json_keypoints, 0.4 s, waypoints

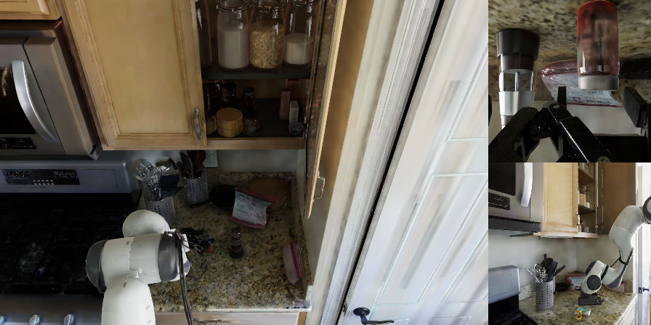R 706 -60 89, 64 -62 -46, 70 72 0, 60. Camera -247 -249 1290, 77 3 -64, 4 -100 0
{"arm": {"points": [629.4, 14.5, 144.0, 678.4, -88.3, 88.8, 734.0, -30.9, 89.2]}}

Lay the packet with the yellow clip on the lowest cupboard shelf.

{"arm": {"points": [599.3, 58.5, 177.3, 640.6, -45.6, 118.7, 699.6, 7.8, 119.6]}}
